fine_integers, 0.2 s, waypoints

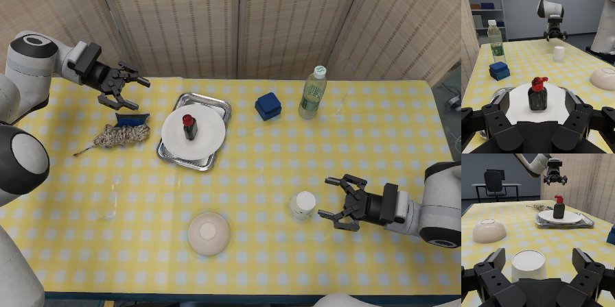R 337 -279 110, 34 92 -19, 94 -34 0, 85. L 630 221 174, -31 -90 -31, -94 33 0, 72. Camera 126 -22 898, 40 -1 -92, -3 -100 0
33730,-27921,10971,-16241,-11372,-13460,8495,62979,22131,17431,11410,-16094,8303,7214

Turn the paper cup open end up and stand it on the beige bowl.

32287,-28538,10662,-16011,-11164,-13576,8500,63024,22160,17450,11414,-16112,8220,7218
